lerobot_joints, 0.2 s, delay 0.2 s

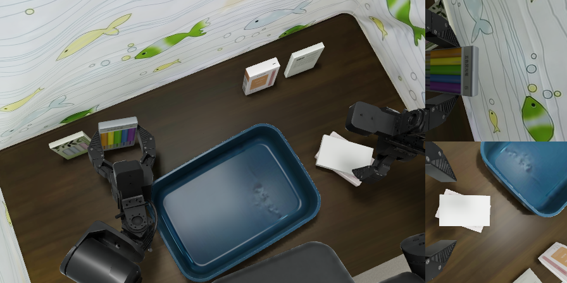R joints -14 -122 37 -147 -82 38 8, 241 -341 103, 10 14 -98, 79 -62 -1, 98. L joints 2 37 -28 -137 36 46 46, 473 134 114, 92 -1 -40, -12 -96 -25, 80. Camera 161 37 1032, 23 -9 -97, -37 -93 0
{"right_j1.pos": -14.5, "right_j2.pos": -122.0, "right_j3.pos": 37.4, "right_j4.pos": -147.0, "right_j5.pos": -82.0, "right_j6.pos": 38.3, "right_j7.pos": 7.9, "right_grip.pos": 91, "left_j1.pos": 1.8, "left_j2.pos": 36.8, "left_j3.pos": -27.7, "left_j4.pos": -137.2, "left_j5.pos": 35.6, "left_j6.pos": 46.5, "left_j7.pos": 46.0, "left_grip.pos": 74}

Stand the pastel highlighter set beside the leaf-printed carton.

{"right_j1.pos": -14.5, "right_j2.pos": -122.0, "right_j3.pos": 37.4, "right_j4.pos": -147.0, "right_j5.pos": -82.0, "right_j6.pos": 38.3, "right_j7.pos": 7.9, "right_grip.pos": 91, "left_j1.pos": 4.8, "left_j2.pos": 30.6, "left_j3.pos": -27.8, "left_j4.pos": -129.2, "left_j5.pos": 32.7, "left_j6.pos": 31.3, "left_j7.pos": 44.4, "left_grip.pos": 67}
